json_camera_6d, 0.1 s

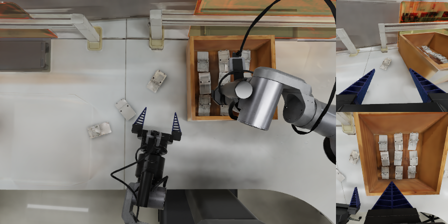R 189 -55 770, -3 -16 99, 100 -2 3, 0. L -27 1 833, 16 -93 32, 98 17 1, 103. Camera 952, 2 -5 -100
{"right": {"position": [0.189, -0.055, 0.770], "rotation": [-0.015, -0.987, -0.159, 0.999, -0.019, 0.029], "gripper": 0.000}, "left": {"position": [-0.027, 0.001, 0.833], "rotation": [0.064, -0.315, -0.947, 0.985, 0.174, 0.008], "gripper": 0.103}}

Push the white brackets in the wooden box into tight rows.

{"right": {"position": [0.191, -0.055, 0.771], "rotation": [-0.014, -0.987, -0.160, 1.000, -0.017, 0.024], "gripper": 0.000}, "left": {"position": [-0.027, 0.001, 0.833], "rotation": [0.064, -0.315, -0.947, 0.985, 0.174, 0.008], "gripper": 0.103}}
